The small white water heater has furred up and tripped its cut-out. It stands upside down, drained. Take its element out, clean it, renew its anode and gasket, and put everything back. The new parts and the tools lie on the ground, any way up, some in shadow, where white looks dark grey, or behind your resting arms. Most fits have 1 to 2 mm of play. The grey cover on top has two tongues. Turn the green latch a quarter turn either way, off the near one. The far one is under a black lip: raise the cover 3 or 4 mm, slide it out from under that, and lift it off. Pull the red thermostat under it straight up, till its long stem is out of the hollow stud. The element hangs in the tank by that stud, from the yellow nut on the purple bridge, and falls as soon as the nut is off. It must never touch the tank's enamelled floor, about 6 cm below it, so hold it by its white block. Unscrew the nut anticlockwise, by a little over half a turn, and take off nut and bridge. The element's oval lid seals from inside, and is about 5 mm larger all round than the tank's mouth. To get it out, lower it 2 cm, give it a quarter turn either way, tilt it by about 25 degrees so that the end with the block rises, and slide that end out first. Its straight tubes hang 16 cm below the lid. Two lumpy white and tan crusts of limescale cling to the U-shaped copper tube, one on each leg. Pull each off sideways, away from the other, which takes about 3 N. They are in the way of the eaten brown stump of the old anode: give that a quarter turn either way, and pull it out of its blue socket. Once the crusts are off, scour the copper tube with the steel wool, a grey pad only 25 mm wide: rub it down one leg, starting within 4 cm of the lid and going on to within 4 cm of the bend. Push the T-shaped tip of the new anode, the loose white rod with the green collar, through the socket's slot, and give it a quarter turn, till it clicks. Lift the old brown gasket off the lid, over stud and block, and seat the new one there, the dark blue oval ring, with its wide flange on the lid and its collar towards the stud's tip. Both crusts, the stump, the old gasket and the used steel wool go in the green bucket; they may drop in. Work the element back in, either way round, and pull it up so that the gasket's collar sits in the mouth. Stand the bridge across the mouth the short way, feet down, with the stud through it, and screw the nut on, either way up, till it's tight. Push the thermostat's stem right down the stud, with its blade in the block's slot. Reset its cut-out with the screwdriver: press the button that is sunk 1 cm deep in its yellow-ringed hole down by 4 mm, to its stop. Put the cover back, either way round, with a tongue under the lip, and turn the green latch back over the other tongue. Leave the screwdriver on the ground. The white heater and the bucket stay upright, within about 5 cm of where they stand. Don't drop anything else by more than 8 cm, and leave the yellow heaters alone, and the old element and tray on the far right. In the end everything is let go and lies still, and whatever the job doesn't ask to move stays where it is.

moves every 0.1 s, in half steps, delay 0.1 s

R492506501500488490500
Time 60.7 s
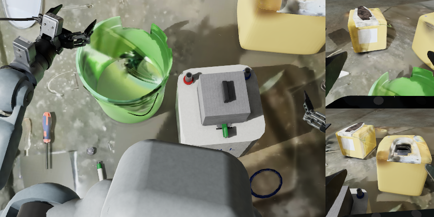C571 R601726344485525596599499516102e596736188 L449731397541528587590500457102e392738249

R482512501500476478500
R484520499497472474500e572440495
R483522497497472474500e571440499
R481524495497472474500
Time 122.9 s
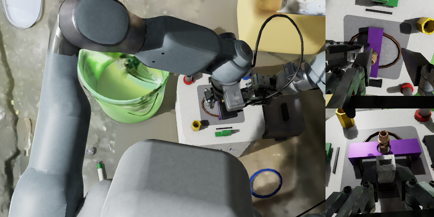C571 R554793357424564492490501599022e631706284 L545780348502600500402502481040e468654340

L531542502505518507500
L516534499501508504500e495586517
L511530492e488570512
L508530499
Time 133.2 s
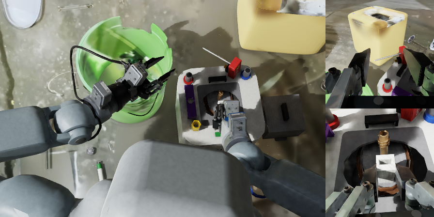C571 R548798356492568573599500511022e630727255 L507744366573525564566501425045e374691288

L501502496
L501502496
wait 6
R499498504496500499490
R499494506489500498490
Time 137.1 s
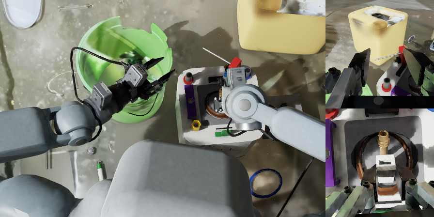C571 R548788352495594532599501511022e630707283 L508745365573525564566501425045e374691287

R503490483508500500490e517468493
R502494479508498500490
R502496477508498500490
R501500482510500500490
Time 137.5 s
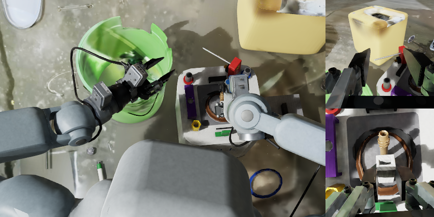C571 R549786349495592539599501511022e633704281 L508745365573525564566501425045e374691287

R499504482509500502490
R499506484509500502490e509494484
R502504487511500502490e509494484
R499502486510498500490
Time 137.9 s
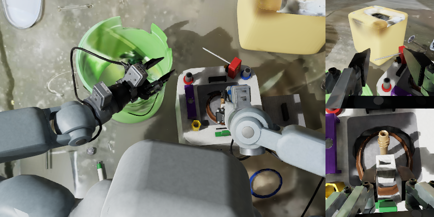C571 R549786347494588546599501511022e635704277 L508745365573525564566501425045e374691287

R499502486508500500490
R499504486509500502490
R500504490509500502490
R502504489508500500490
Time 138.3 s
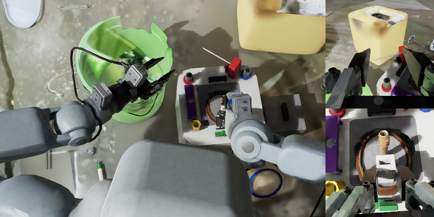C571 R549786346493585553599501511022e636704274 L508745365573525564566501425045e374691287

R498502490508500500490
R500502490507500503490
R500502490507500503490
R502500491508500500490
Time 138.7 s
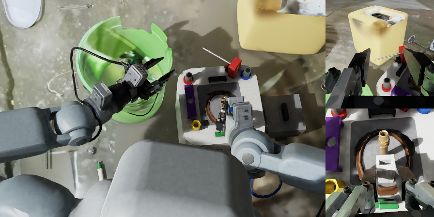C571 R550786345492581558599501511022e637704271 L508745365573525564566501425045e374691287

R498502490508500500490
R498504490
R499504492
hold
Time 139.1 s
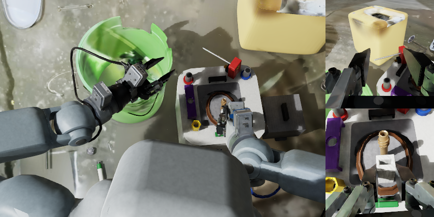C571 R549786344492579561599501511022e638705269 L508745365573525564566501425045e374691287

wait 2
R502494498516500501490
R504486497531502502490
R500484490521500502490
R498472498513500502490
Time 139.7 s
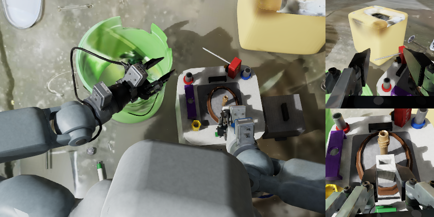C571 R550783344492569572599500511022e639704265 L508745365573525564566501425045e374691287

R501448514508490500490
R503442514504478501490
R512432518504470501490e533432427
R515432515504466499490e529430417
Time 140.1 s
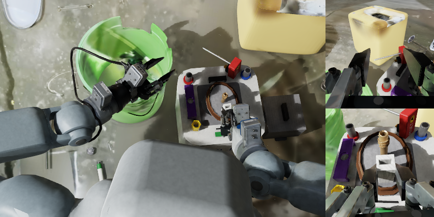C571 R549773346480566572597501526022e643697257 L508745365573525564566501425045e374691287

R519430517504464499490
R517430517502464500490
R522430520504466497490
R523430522504466499490
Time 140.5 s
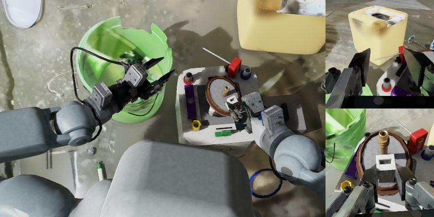C571 R550760347461566564586502551022e646686244 L508745365573525564566501425045e374691287

R523432522502466500490
R525432524504466497490
R521432525504466499490
R521434525502466500490
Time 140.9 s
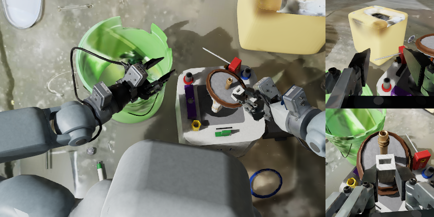C571 R552748349444566551568502573022e646682240 L508745365573525564566501425045e374691287

R500448541502486500490
R472458558504502501490
R448466550503504504490
R470478534
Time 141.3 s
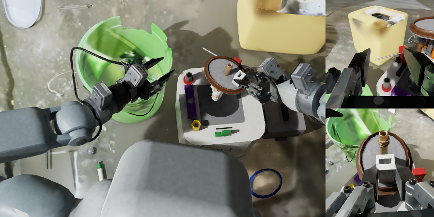C571 R548740357441565549565501576022e646682247 L508745365573525564566501425045e374691287

R472476534502504500490
R463472544500506500490
R446460549500504502490
R469474532
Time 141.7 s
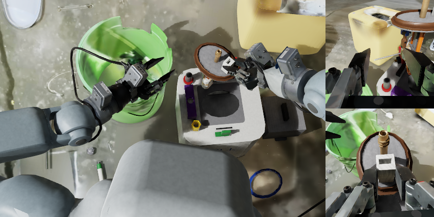C571 R542736363443565550567502574022e645684257 L508745365573525564566501425045e374691287

R473476530502504500490
R471476532500506498490
R463470531502504500490e486472556
R475476527e488468543
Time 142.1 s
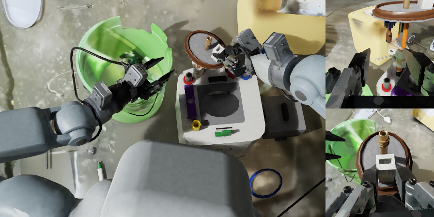C571 R534730370445565552570502572022e643683267 L508745365573525564566501425045e374691287

R484486521500504498490
R485486519
R487488515
R488486514502502500490e493466518
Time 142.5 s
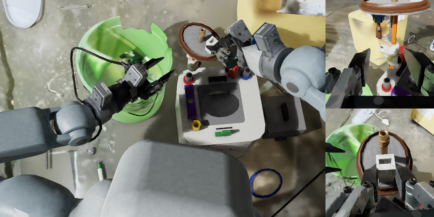C571 R531728372446565553571501571022e641680273 L508745365573525564566501425045e374691287

R490488512e493456518
R492490512502502498490
R492492512
R492492512
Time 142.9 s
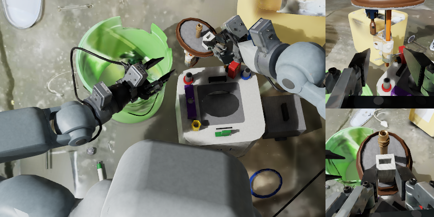C571 R529726374447565554572500570022e640674276 L508745365573525564566501425045e374691287

R495494507e494472509
R499496504e497472505
R501496504
hold
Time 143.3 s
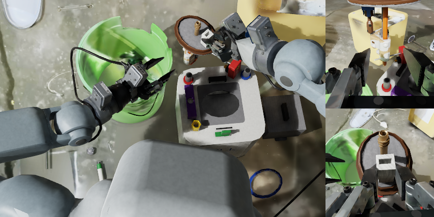C571 R529726375447565554572500569022e639671277 L508745365573525564566501425045e374692288

hold
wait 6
L515524513
L529548525500500498500
L520544521
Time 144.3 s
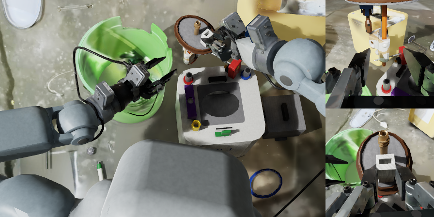C571 R529726375447565554572500570022e639671277 L511748367573524564565500424045e376694291

L516544519
L520542521498498498500
L522546518
L508530513
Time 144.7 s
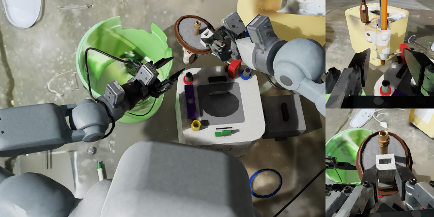C571 R529726375447565554572500570022e639671277 L515756371573524564566499425045e380701297

L511520514
L515514515
L515514515
L507510513
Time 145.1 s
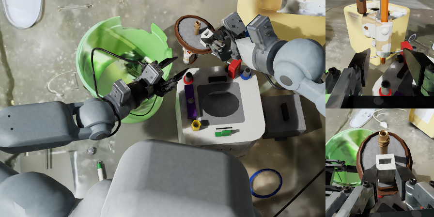C571 R529726375447565554572500570022e639671277 L518759373573525564566498425045e383704300

L507506513
L508504513
L511502514
L509502515e509516504
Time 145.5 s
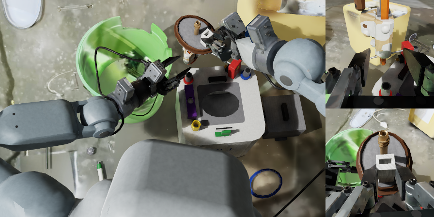C571 R529726375447565554572500570022e639671277 L520760375573525564566498425045e385706301

L509502515e509516502
L506502509
L503502504500500500460
L500502502500500500460
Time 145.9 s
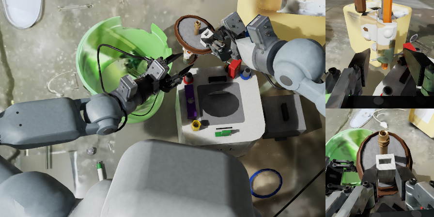C571 R529726375447565554572500570022e639671277 L521760377573525564566499425034e386708302

L500502502500500500466
L500500500500500500478
L500500500500500500478
L500502500500500500478
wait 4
L485500485
L470500469
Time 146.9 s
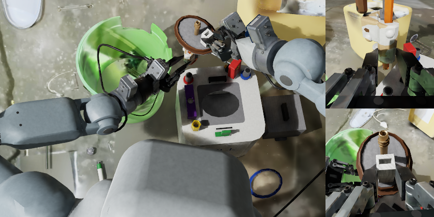C571 R528726375447565554572501570022e639671277 L520760376573524564566499425023e385707300

L460502459
L460502459
L451504465
L443504470
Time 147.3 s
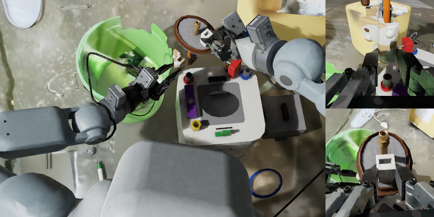C571 R528726375447565554572501570022e639671277 L512760369573524564566499425023e379702294

L433510492498498502490
L430514509
L434514519499500504490
L435520531
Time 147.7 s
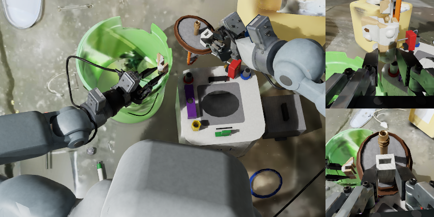C571 R528726375447565554572500570022e639671277 L499763369573526564566499425023e375695288

L438516540499498504490
L438514548
L445510545
L453508539500500502490
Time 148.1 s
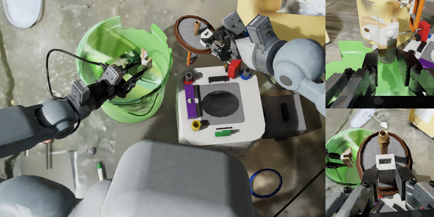C571 R528726375447565554572500570022e639671277 L489766375572528563566499425023e373692285

L460506534
L465502531e498502490
L474502523e499504492
L477506517
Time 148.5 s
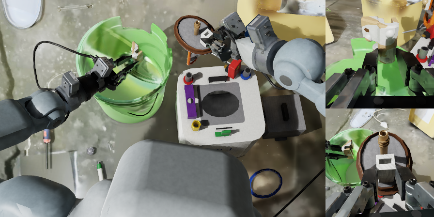C571 R528726375447565554572500570022e639671277 L483767380572528563566499425023e373692284

L480504514498498502490
L482502514
L486500513
L484498513
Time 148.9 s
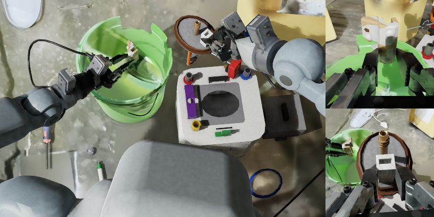C571 R528726375447565554572500570022e639671277 L480769382572530563566499425023e373692284

L484496513
L488496512
L492496510502500502538
L497494507502500500538
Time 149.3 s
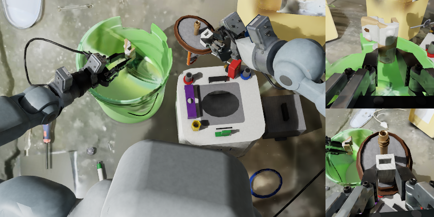C571 R528726375447565554572500570022e639671277 L478770383572530563566499425025e373692284

L499494504502500500532
L499494504500500500513
L499494504
L499494504
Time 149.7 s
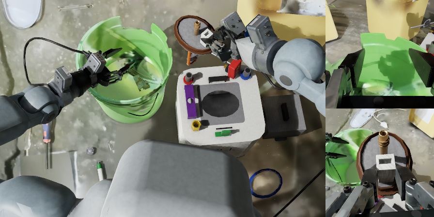C571 R528726375447565554572500570022e639671277 L478770383572530563566499425059e373692284

L498494502
L498496502
L500496502
L500496502
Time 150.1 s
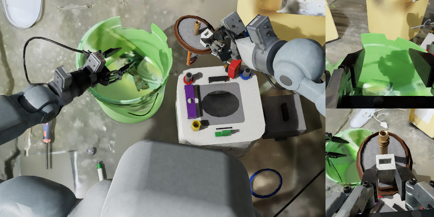C571 R528726375447565554572500570022e639671277 L478769384572530563566499425059e373692284

L500496502
L500496502
L500496502
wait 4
R494504489506488499490 L513486492505514505500
R486506478511472496490 L526474485510530510500
R485512466511466496490 L526466487514534512500
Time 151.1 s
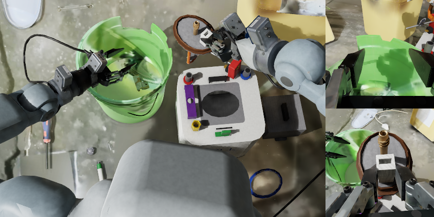C571 R527725373443563552564495576022e639670276 L481767381577531555557504418059e373691284

R487512466509466496490e503480485 L522468488514532512500
R494508469509466492490e502474489 L524470485512534512500
R496504470510466490490 L524468485512534512500
R497502472508466490490 L524466489512534512486
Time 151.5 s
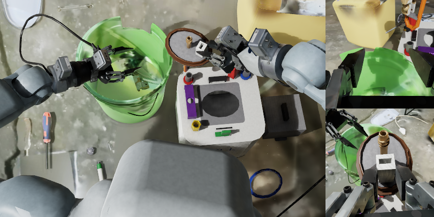C571 R524727366434563541542486590022e640668274 L486760377586533538534515407059e373690286

R497502472506466491490 L526466487512534512486
R497498474508466490490 L526464487515534513490
R497498472508466488490 L528464485515534513500
R496498470508466488490 L530462484512534512500
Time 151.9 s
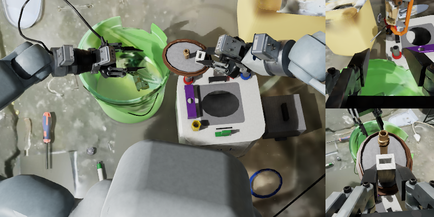C571 R524727360430566527517479596022e639665275 L492754372590540518508526404046e375691290

R496496470508464488490 L528464485512534512500
R498498468508464488490 L526464485512534512500
R500498469508466488490 L526464485513534514500
R502498467508466488490 L526464485515532513500e524516538
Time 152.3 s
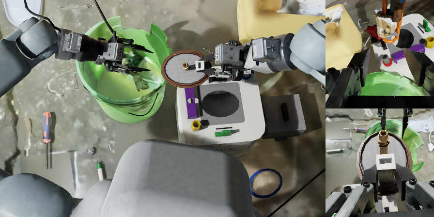C571 R524726353431570515494473596022e638663277 L496748368589546501484532406046e377692296

R502498467508464488490 L528462485514532512500e526516542
R502496469508464488490e491498518 L527464483512534512500
R503496471508466488490e492500520 L525466483513534514500
R501494471508466490490 L526460485515534513500
